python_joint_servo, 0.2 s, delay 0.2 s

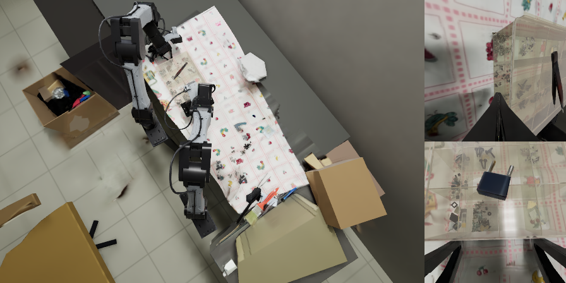R joints 56 121 81 -19 -19 -28, 233 217 31, -1 58 -81, 100 0 -2, 95. L joints 57 125 90 -77 24 59, 235 462 34, 15 -51 -85, -1 -86 52, 0. Camera 119 -153 1016, 9 16 -98, 87 -50 0
right.servo_j([0.982, 2.120, 1.414, -0.334, -0.339, -0.489])
right.gripper.move(0.095)
left.servo_j([0.992, 2.180, 1.572, -1.342, 0.422, 1.035])
left.gripper.move(0.000)

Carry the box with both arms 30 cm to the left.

right.servo_j([1.012, 2.129, 1.446, -0.292, -0.389, -0.485])
right.gripper.move(0.096)
left.servo_j([0.975, 2.201, 1.533, -1.388, 0.498, 1.052])
